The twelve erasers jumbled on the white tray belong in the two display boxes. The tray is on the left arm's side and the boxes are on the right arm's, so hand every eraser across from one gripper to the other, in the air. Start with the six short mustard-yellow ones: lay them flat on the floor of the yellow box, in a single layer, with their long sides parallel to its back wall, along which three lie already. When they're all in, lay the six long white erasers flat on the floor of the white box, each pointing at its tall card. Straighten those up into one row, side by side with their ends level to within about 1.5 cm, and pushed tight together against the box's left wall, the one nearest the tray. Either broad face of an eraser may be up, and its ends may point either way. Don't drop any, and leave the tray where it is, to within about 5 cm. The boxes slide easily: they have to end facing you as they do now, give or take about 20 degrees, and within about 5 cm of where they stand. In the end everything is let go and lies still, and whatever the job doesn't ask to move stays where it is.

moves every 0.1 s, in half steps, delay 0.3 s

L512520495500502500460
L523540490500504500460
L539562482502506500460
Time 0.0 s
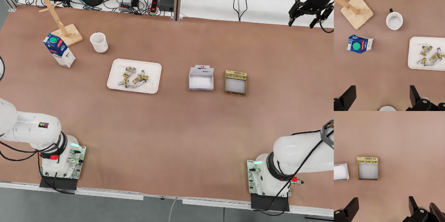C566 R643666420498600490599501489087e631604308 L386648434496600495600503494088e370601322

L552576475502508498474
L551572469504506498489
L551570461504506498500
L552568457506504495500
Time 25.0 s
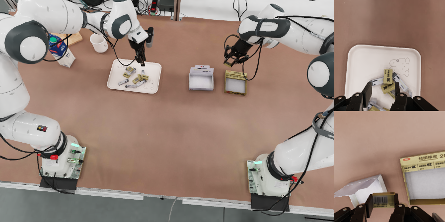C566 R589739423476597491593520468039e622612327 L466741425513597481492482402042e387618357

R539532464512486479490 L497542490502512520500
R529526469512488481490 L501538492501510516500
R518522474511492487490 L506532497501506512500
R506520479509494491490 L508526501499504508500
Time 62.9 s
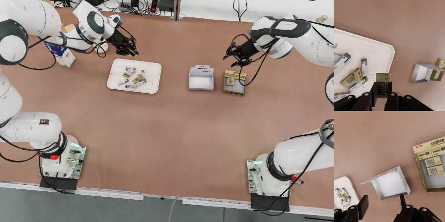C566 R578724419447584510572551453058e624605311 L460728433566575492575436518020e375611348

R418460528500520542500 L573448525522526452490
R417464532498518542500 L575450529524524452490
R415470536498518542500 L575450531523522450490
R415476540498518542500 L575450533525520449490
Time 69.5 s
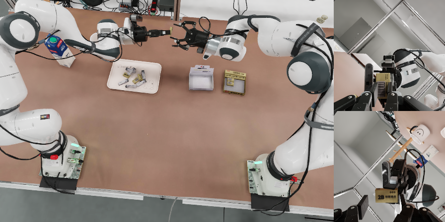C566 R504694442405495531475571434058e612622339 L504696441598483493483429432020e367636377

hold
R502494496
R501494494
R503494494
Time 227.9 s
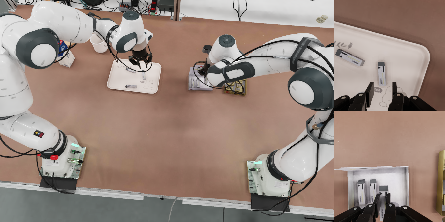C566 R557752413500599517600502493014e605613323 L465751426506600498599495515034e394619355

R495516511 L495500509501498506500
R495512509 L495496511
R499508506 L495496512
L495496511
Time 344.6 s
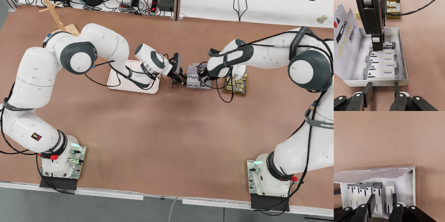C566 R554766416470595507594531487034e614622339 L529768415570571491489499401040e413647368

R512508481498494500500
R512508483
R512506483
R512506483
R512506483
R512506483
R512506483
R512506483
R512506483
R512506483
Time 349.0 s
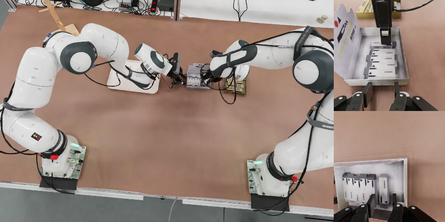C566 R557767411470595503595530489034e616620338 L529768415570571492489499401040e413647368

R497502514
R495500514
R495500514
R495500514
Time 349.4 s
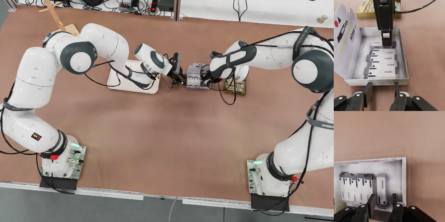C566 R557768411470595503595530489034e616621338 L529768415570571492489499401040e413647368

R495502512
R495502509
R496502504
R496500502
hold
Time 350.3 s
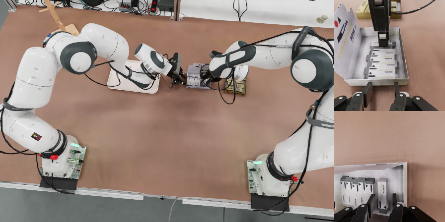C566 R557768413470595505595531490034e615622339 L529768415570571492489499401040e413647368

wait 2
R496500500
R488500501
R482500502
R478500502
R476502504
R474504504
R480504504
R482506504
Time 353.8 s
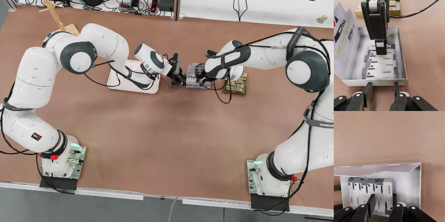C566 R551768414470595505595530489034e613623340 L528768415570571491488500401040e412646368

R509440491 L426406505
R509414489503498488500 L424408501
R509396489506498475500 L427414497
R505394484509500465500 L443440493
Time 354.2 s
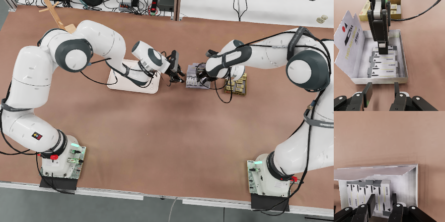C566 R552767415470595505594531489034e613622339 L524761417570571492488501401040e408641367

R496400478509502467500 L459464492
R490416477507502471500 L473480490
R496434478506502477500 L483488494494496501500
R503448486506502481500 L488490497494496501500
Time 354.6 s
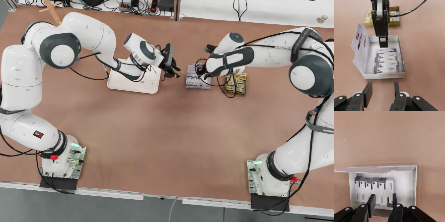C566 R551755415483598507598518491034e610617332 L517752417570571492487502401040e403633364

R507458489505502484500 L488486501496496500500
R505464491503504486500 L488486501
R503464490503504488500 L490488501
R501462490503502488500 L494490499
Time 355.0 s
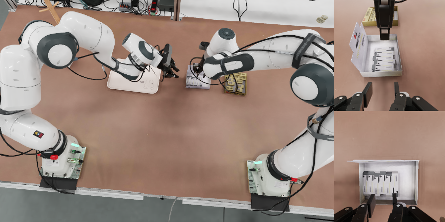C566 R549749413493599510599508492034e607614325 L516752417570571492487501401040e402631363

R501462490505502489500 L498496498
R501462490505502489500
R505468489503502494500
R507472491
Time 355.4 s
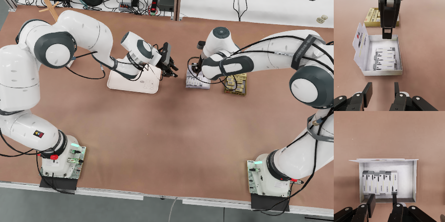C566 R548747412498599510600503492034e606614324 L515750417570571492488500401040e401630363

R511476493 L502502502
R511476493 L502502502
R511478493 L502502502
R509478491 L502502502
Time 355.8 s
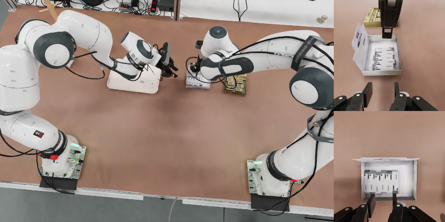C566 R547746412500599511600501492034e606613323 L515750416570571491488500401040e401630363

R507478491 L502502502
R505484491 L502502502
R505492491 L502502502
R505502491 L502502502
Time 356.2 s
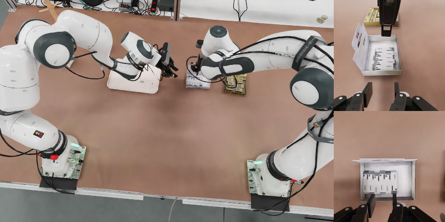C566 R548744412501599512600500491034e606613322 L515750416570571491488500401040e401630363

R505506493 L502502502
R504506496 L502502502
L502502502
L502502502
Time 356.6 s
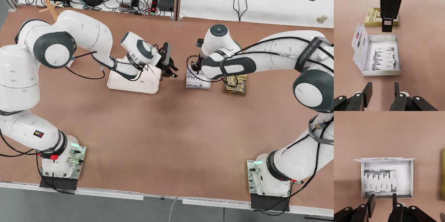C566 R549742411502599512600500491034e607612321 L515750416570571491488500401040e401630363

R496500504 L502502502
R496500504 L502502502
R496500504 L502502504
L502502504
L502502504
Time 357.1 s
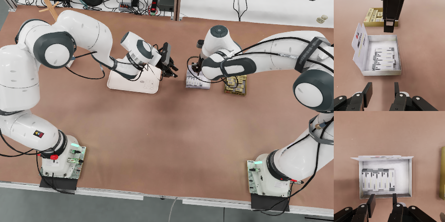C566 R549743411502599511600499491034e607612321 L515750416570571491488500401040e401630363

L502502504
L502502504
L502502504
L502502504
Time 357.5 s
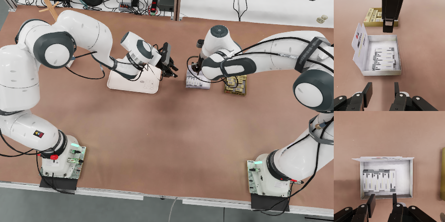C566 R549743411501599512600500491034e607612321 L515750416570571491488500401040e401630363

L502502504
L502502502
L502502504
hold
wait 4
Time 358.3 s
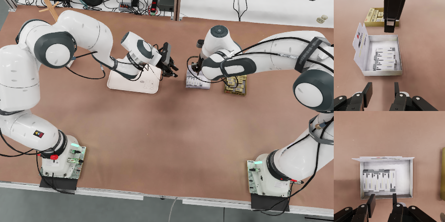C566 R549743411501599512600500491034e607612321 L515750417570571492489500401040e401630363

done
